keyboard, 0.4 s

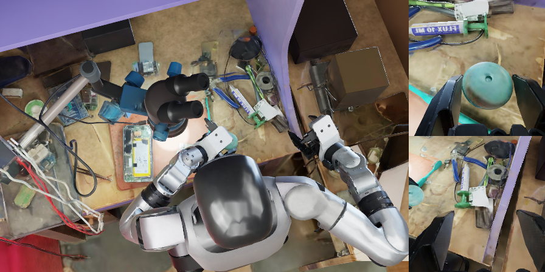R 229 1149 342, -49 54 68, 81 1 58, 59. L 60 1240 329, 64 61 46, 55 5 -84, 46. Camera 1288, 0 96 27, 100 0 0

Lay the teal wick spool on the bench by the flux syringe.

L> d14 f11 w15 k1 e2 j1 x45
